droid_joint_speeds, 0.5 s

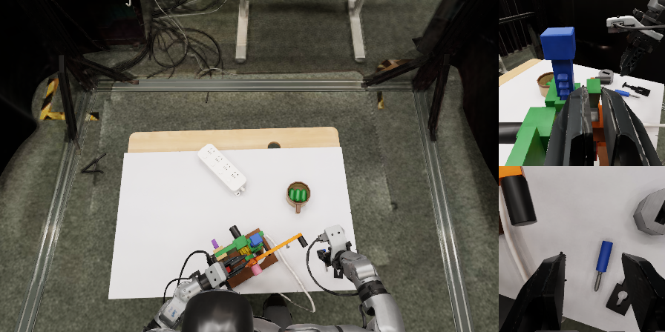R joints -10 -73 23 -2 70 42 10, 231 -271 116, 37 22 -90, 28 -95 -12, 42. L joints 7 34 -29 -34 -11 7 -21, 195 -27 228, 49 -87 -9, -87 -49 -5, 9. Camera 65 -42 1196, 38 0 -92, -3 -100 -1

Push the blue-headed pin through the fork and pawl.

[-0.43, 0.31, 0.15, 0.39, 0.08, 0.46, -0.37, 0.46, 0.00, 0.00, 0.00, 0.00, 0.00, 0.00, 0.00, 1.00]
